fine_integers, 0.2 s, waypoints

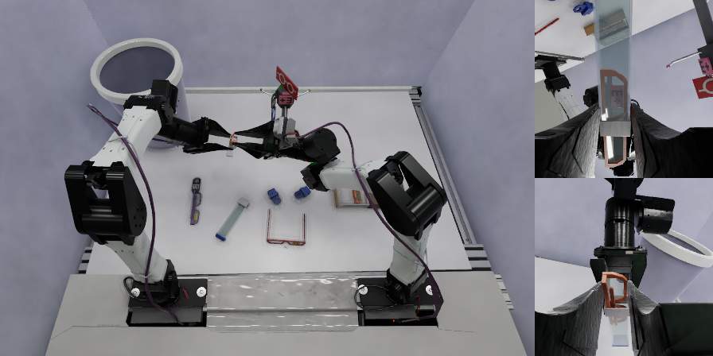R 322 112 277, 3 95 32, 92 -15 37, 23. L 350 144 220, 12 -74 -66, 92 -16 35, 30. Camera -112 42 851, 49 0 -87, -1 -100 0
32156,11163,27744,-8223,-11943,-16978,2328,35004,14376,22005,18950,13735,-4696,2988

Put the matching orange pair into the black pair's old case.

32138,11170,27716,-8222,-11953,-16961,0,35008,14383,22005,18949,13737,-4695,0
